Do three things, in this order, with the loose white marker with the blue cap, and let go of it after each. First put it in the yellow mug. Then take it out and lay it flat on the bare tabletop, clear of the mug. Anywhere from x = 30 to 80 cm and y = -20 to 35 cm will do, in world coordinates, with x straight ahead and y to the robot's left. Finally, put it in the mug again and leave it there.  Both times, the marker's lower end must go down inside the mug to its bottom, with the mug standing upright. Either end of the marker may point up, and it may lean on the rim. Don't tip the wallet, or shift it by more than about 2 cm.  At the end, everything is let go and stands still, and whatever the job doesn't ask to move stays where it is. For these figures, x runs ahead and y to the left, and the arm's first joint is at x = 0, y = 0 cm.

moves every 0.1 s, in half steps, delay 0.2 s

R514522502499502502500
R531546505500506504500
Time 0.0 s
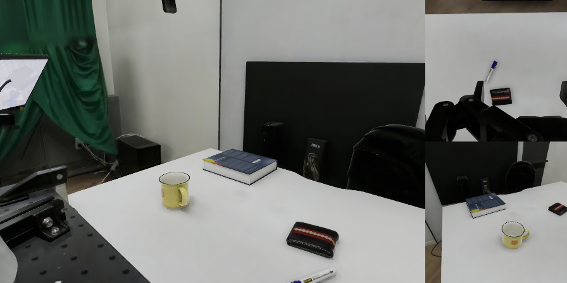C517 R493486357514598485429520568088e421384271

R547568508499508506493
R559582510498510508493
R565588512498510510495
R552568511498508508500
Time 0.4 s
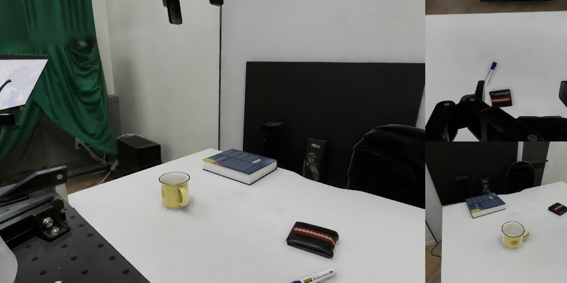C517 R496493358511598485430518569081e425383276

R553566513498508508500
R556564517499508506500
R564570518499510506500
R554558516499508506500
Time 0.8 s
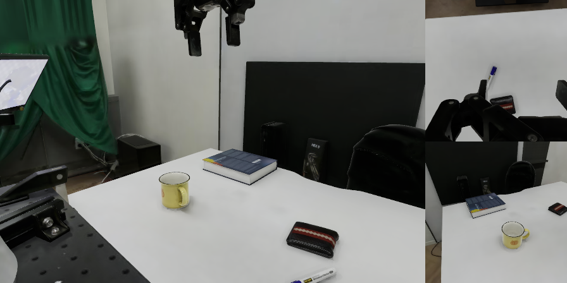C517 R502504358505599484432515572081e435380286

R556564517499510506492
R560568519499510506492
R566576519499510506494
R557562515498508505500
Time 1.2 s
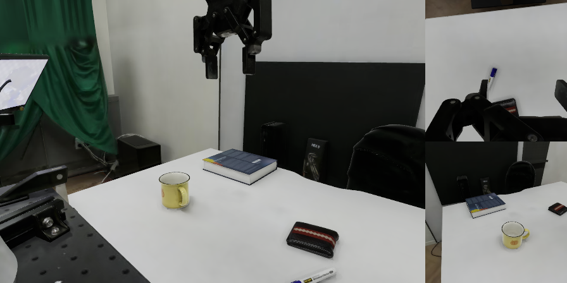C517 R508512359502599484434513574076e444380293

R559566516498510505495
R562570519499510506495
R568578520499512506500
R559564516500510504500
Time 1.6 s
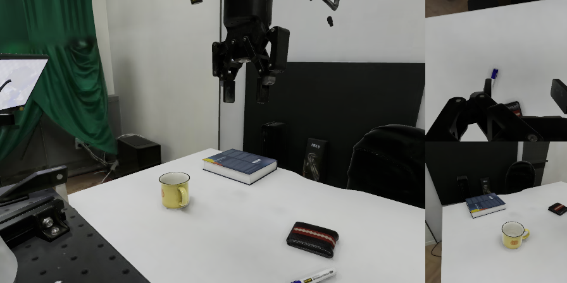C517 R515523360496599483437511577068e457382303

R561570517498508505500
R561572517498508505500
R567578517499510506500
R559566516500508504500
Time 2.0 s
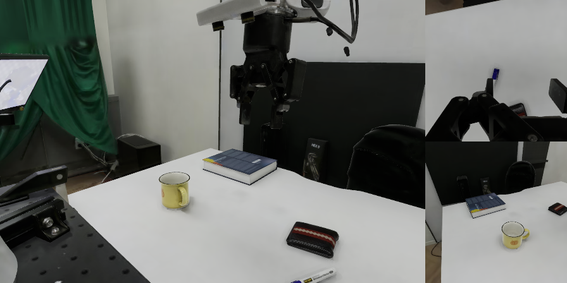C517 R521533361492598483440509579068e469386310

R561570515500508504492
R563574516500508504492
R567580517499510506494
R559566516500508504500
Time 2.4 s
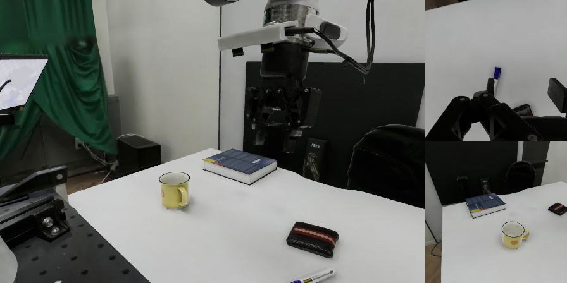C517 R528543363488598483443507582060e479393316

R561570517499508506495
R562574518501508507495
R567580517501508507500
R555566514501506507500
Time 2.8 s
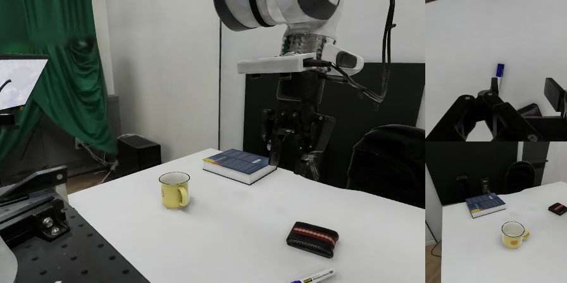C517 R534553364484597483447506584055e489401320

R555570514501508507500
R557572515500508509500
R562576518501508512500
R552562515500506509500
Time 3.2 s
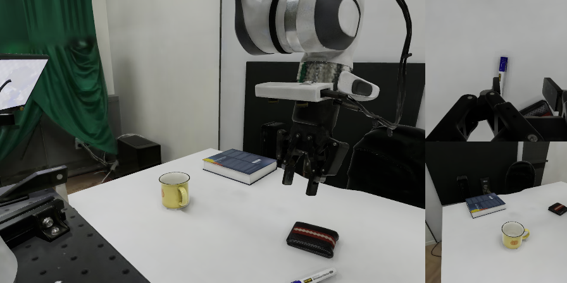C517 R541564365481597483450505587055e497410324

R553566513499508511492
R555570514499508511492
R559576516501508512494
R551564514502506510500
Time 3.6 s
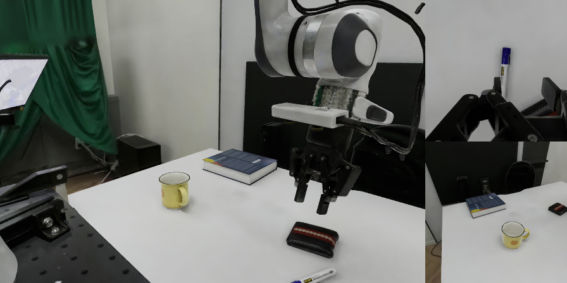C517 R548574366477596483454504588047e504421326

R550570512501508512500
R547570513501508512500
R545566512500506509500
R538552513501504507500
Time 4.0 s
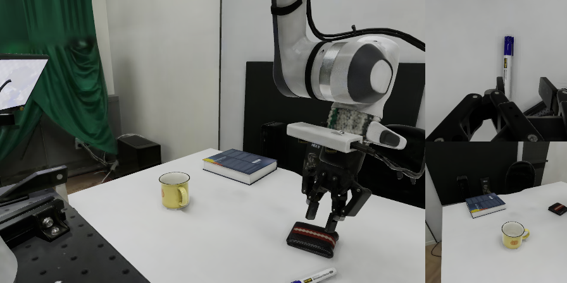C517 R553582367473595484456503590047e509431327

R530546511501504507500
R524538509501504507500
R521534507501504507500
R520528505502502505500
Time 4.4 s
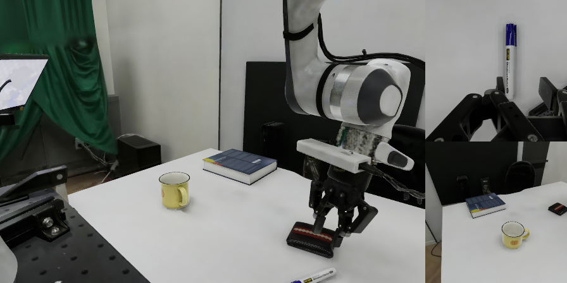C517 R557592368470594485459502591047e512442328

R516518503
R514514504
R510512502502502505500
R508514502
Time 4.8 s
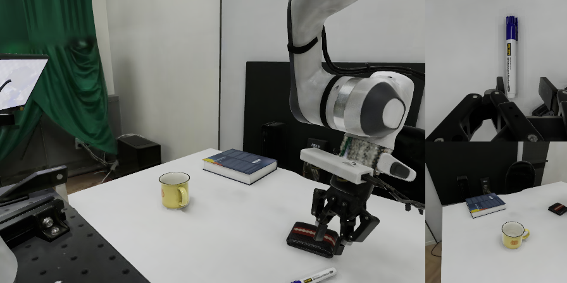C517 R559596368469594485460502592047e514447328

R508512502
R506512501
R506510501
R506506501
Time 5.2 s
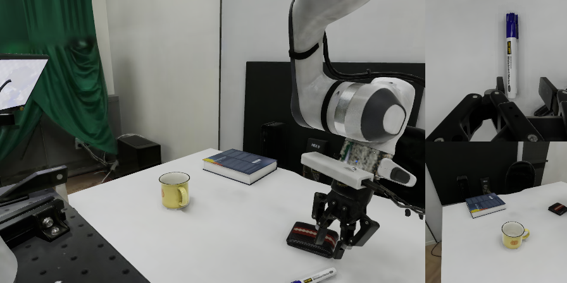C517 R559598368469594485461501592047e514449329

R506502501
R506498501
R506496501
R506496501
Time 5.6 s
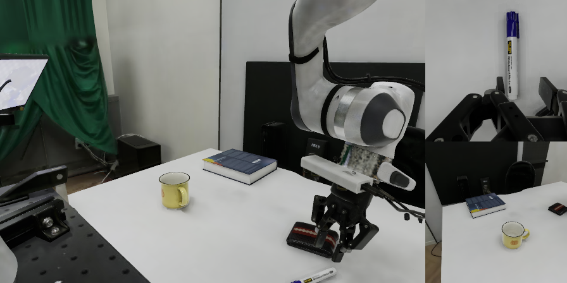C517 R559599368469594485461501592047e514450329

R506496501
R506496501
R504498500
hold
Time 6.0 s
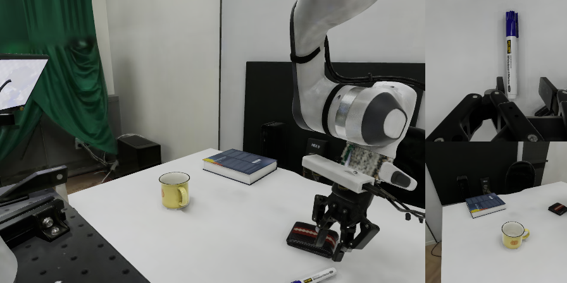C517 R559599368468594486461500592047e514451328

hold
hold
hold
hold
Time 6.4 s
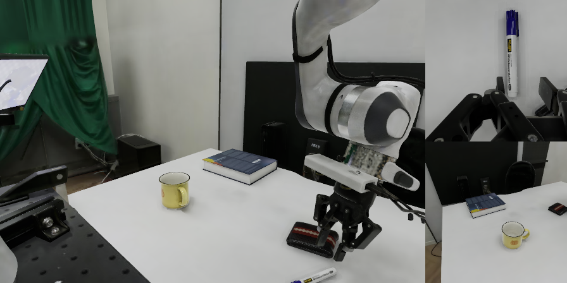C517 R560599368467593486461500592047e514452328

hold
R512508503
R523518506499498502500
R526534505
R523548504
R514544502
R506542501
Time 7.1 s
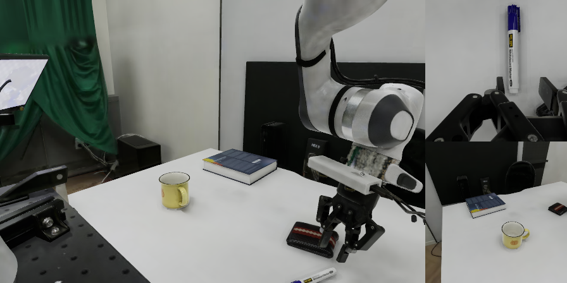C517 R562601369466593486460500592047e515455328

R500534500
R500528500
R500524500
R499522502
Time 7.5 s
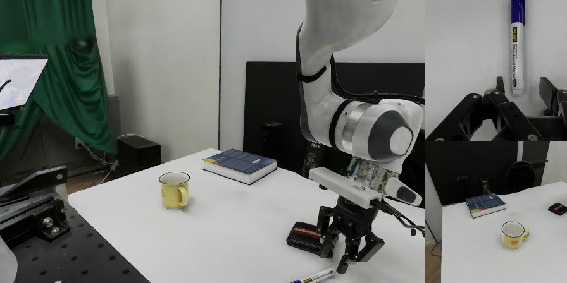C517 R562607368466593486460499592047e515461328

R499520502
R499518502
R501514503
R503512503
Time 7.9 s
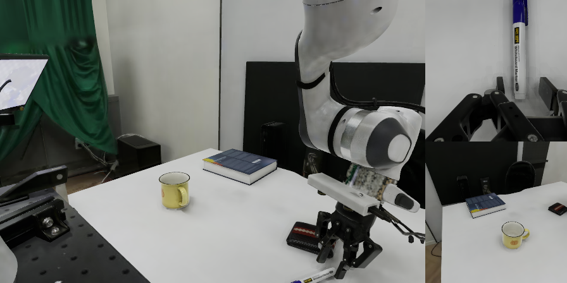C517 R561610368465593485460499592047e515463328

R505510504500498496492
R505508504500498496492
R505506504500498496490
R505506504
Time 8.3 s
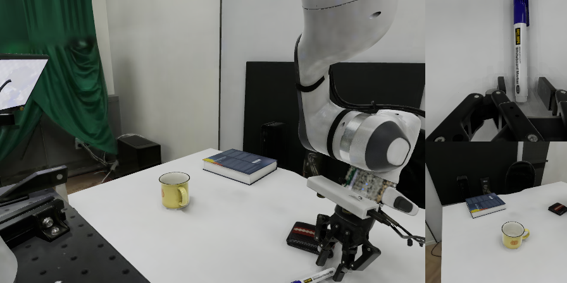C517 R561611368465592485460499592039e515464328

R505504504
R505504504
R505504504
R504504502
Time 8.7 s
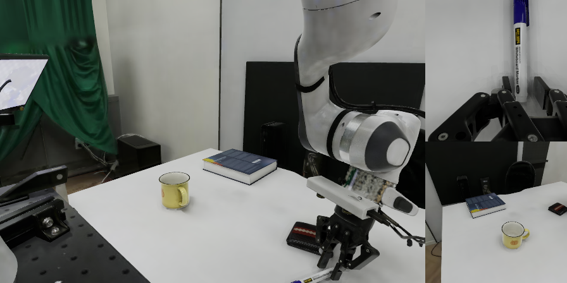C517 R561611368465593485460499592034e515464329

R503504499
R503502497
hold
hold
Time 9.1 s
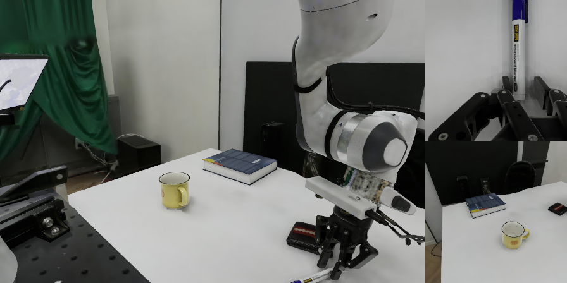C517 R561611368466593485459500591034e514465329

R501500498
hold
R498500499500500500492
R498502499500502500492
R498502499500502500491
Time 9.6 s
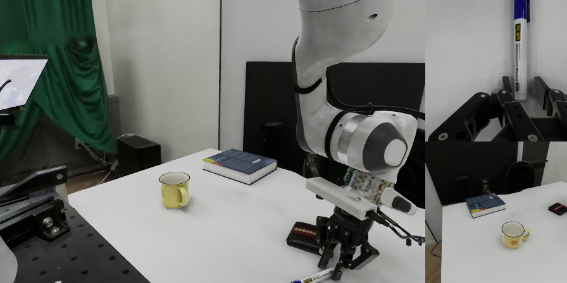C517 R561612368467593485459500591032e514465329

hold
R498502499500502500475
R498502499500502500478
R498502499500500500481
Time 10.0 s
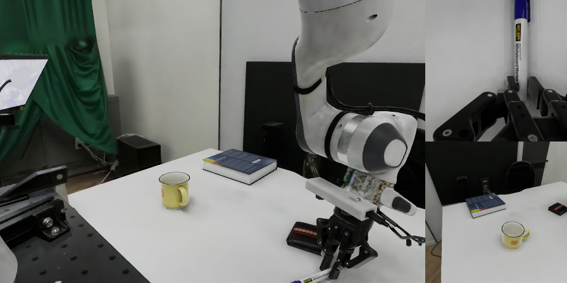C517 R561612368467593485459500591019e514465329

R498502499500500500486
R498502499500500500486
R498502499500500500486
R497474501
R495448502
R471420531507492494490
R444396556511486490490
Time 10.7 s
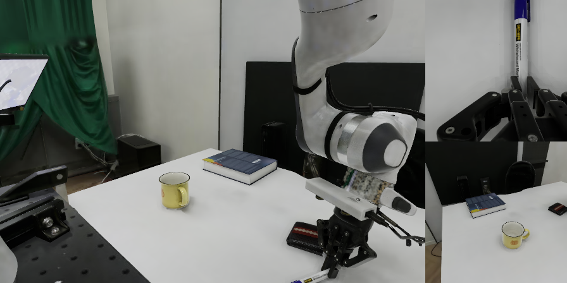C517 R561612368467593485459500591015e514463329

R414384577515478487490
R394378583516474485490
R383380583516472483490
R381384578517472481490
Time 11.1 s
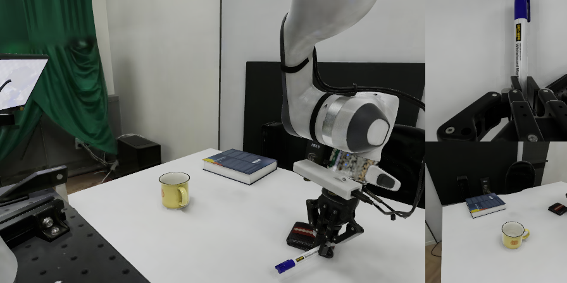C517 R555600381475596491452496588015e511450332

R396400560515476482490
R410414547511480485490
R423426539510482487490
R445442523507488490490
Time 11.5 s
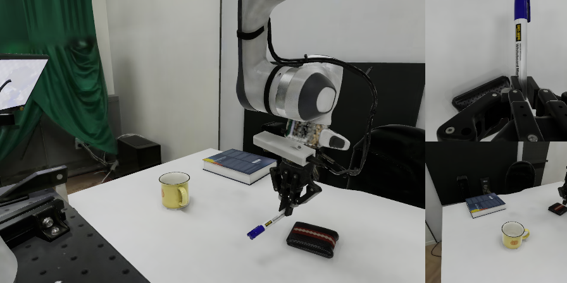C517 R542589395484599498441493581015e505436336

R445450528507488490490
R445452534509486491490
R439452547509486489490
R448458538507488490490
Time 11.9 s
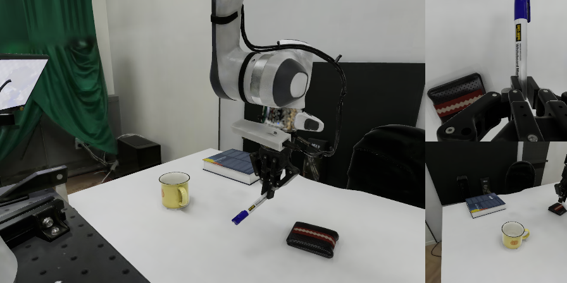C517 R532582403490599503434492575015e499428339

R446460541507488490490
R444462545508486488490
R442462550508486488490
R452466537507488490490
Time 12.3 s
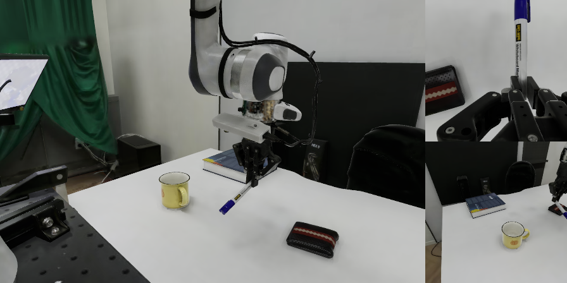C517 R523578412495600508429491570015e494425342

R454468538507488490490
R455470541508488488490
R449472549508488486490
R458476538506490487490
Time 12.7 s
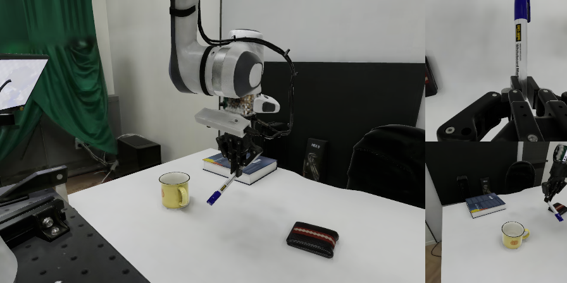C517 R515576421498599513424490564015e489424345

R454474543506488487490
R455472545507488485490
R452470553509486484490
R461474542506490487490
